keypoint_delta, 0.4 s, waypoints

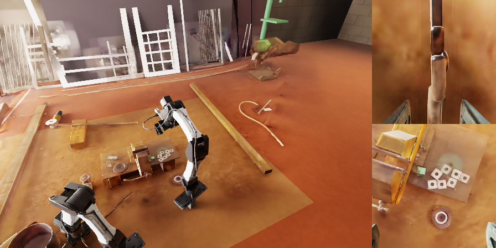R -129 707 941, -34 87 35, 72 0 69, 98. L -566 1105 506, -21 96 17, 68 2 74, 45. Camera 1126, 0 58 82, 100 0 0

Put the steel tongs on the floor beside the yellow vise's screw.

R500500500 L503503498508501501502502494
